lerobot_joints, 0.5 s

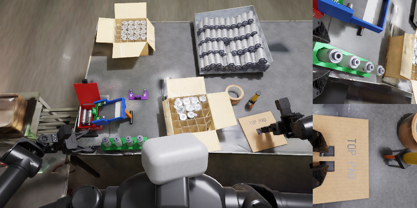R joints 58 -87 -48 -101 -77 55 11, 391 -515 47, 33 9 -94, 25 -97 0, 22. L joints 96 69 69 -118 45 -5 -50, 298 324 116, 27 -73 -63, -94 -35 1, 49. Camera -38 29 1153, 46 2 -89, 1 -100 -1
{"right_j1.pos": 57.7, "right_j2.pos": -87.3, "right_j3.pos": -48.4, "right_j4.pos": -100.9, "right_j5.pos": -76.9, "right_j6.pos": 54.9, "right_j7.pos": 10.6, "right_grip.pos": 23, "left_j1.pos": 95.8, "left_j2.pos": 69.2, "left_j3.pos": 68.7, "left_j4.pos": -117.5, "left_j5.pos": 45.1, "left_j6.pos": -4.7, "left_j7.pos": -49.9, "left_grip.pos": 53}

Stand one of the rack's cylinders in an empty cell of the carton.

{"right_j1.pos": 57.7, "right_j2.pos": -87.3, "right_j3.pos": -48.4, "right_j4.pos": -100.9, "right_j5.pos": -76.9, "right_j6.pos": 54.9, "right_j7.pos": 10.6, "right_grip.pos": 22, "left_j1.pos": 95.9, "left_j2.pos": 68.3, "left_j3.pos": 70.5, "left_j4.pos": -119.0, "left_j5.pos": 44.6, "left_j6.pos": -2.7, "left_j7.pos": -50.1, "left_grip.pos": 54}
